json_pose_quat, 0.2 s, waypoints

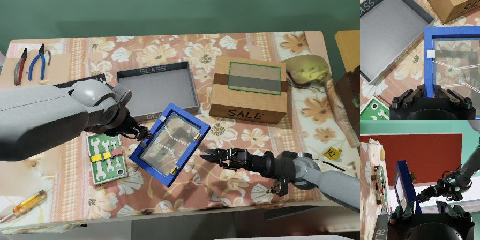R 340 -56 167, 17 97 18, 2 -19 98, 46. L 418 112 133, 13 -32 -94, -63 -76 17, 18. Camera 117 26 916, 41 -1 -91, -4 -100 0
{"right": {"position": [0.340, -0.056, 0.167], "rotation": [0.045, 0.073, 0.635, 0.768], "gripper": 0.046}, "left": {"position": [0.418, 0.112, 0.133], "rotation": [0.133, 0.930, -0.322, 0.116], "gripper": 0.018}}

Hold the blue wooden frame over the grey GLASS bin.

{"right": {"position": [0.342, -0.051, 0.167], "rotation": [0.034, 0.041, 0.688, 0.724]}, "left": {"rotation": [0.134, 0.930, -0.321, 0.117], "gripper": 0.000}}
